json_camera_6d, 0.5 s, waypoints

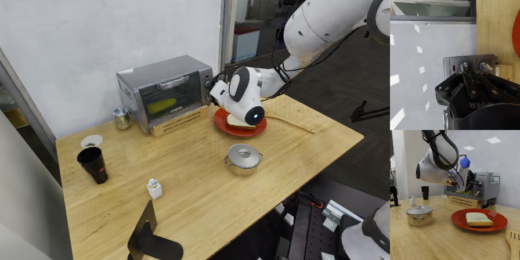R 69 -202 907, -35 -46 82, 5 86 51, 14. Camera 615, 0 -76 -65
{"arm": {"position": [0.069, -0.202, 0.907], "rotation": [0.934, -0.222, 0.278, 0.054, 0.861, 0.506], "gripper": 0.014}}

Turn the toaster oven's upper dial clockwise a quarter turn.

{"arm": {"position": [0.074, -0.205, 0.906], "rotation": [0.934, -0.178, 0.310, -0.004, 0.862, 0.507], "gripper": 0.000}}
